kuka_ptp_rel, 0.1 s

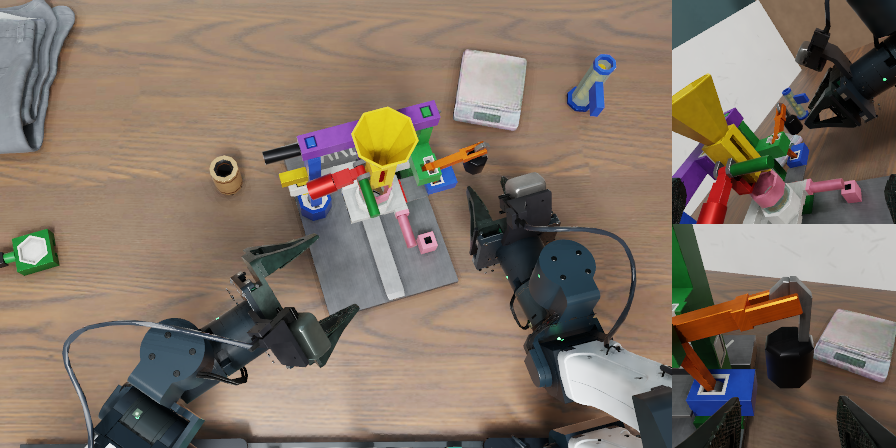R joints 14 81 10 57 -3 -1, 338 -161 138, 93 28 -23, 28 -96 0, 45. L joints -34 33 10 21 23 33, 198 45 241, 56 -82 -4, -71 -46 -53, 90. Camera 22 38 925, 33 0 -95, 0 -100 0

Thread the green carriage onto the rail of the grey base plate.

R: PTP_REL {A1 -0.68, A2 -0.19, A3 -0.07, A4 -0.11, A5 -0.54, A6 -0.05}
R: GRIP(45.7)
L: PTP_REL {A1 0.31, A2 -0.73, A3 0.19, A4 -0.76, A5 -0.25, A6 -0.54}
L: GRIP(87.8)
